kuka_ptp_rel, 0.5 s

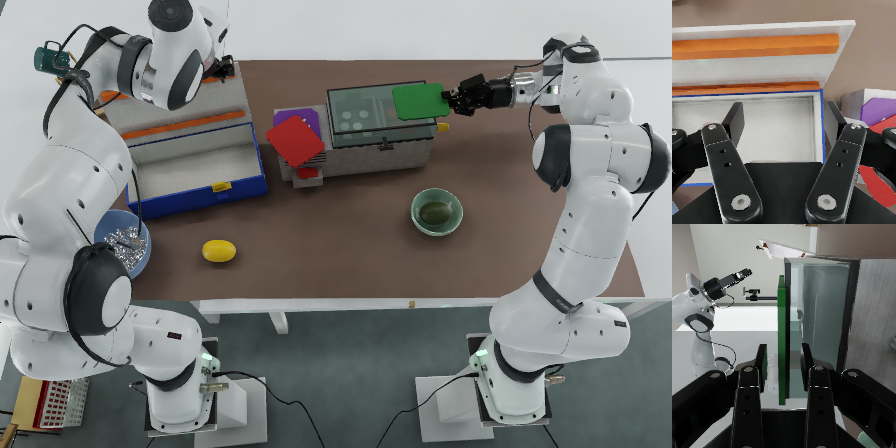R joints -9 34 -8 -97 79 72 -44, 600 -272 197, -12 99 -1, 0 -1 -100, 31. L joints -14 -17 -5 -122 12 129 -31, 559 304 321, 42 9 -90, 19 -98 -1, 66. Camera -230 27 1163, 44 -1 -90, -2 -100 0

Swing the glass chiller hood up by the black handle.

R: PTP_REL {A1 0.13, A2 0.27, A3 -0.16, A4 0.49, A5 -0.08, A6 -0.25, A7 0.19}
R: GRIP(0.0)
L: PTP_REL {A1 -1.35, A2 0.12, A3 -5.20, A4 -1.33, A5 2.14, A6 1.07, A7 -7.19}
L: GRIP(66.4)
